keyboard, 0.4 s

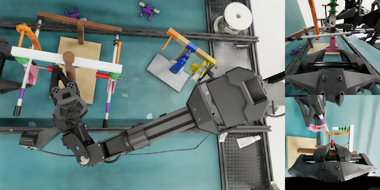R -70 591 179, -41 11 91, -4 -99 10, 12. L -151 679 199, 99 9 -11, -10 -1 -99, 53. Camera 758, 22 95 22, 98 -22 0

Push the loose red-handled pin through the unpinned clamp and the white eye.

R> w1 x12 L> r9 x12
